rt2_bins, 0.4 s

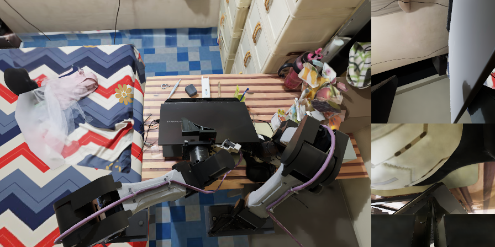R 256 -288 39, 13 28 -95, -91 41 -1, 0. L 280 -41 246, 94 0 -35, -35 3 -94, 87. Camera 27 -23 921, 38 -3 -93, -5 -100 0

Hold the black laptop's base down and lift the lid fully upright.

0 128 128 128 129 128 128 255 149 127 149 128 132 125 1
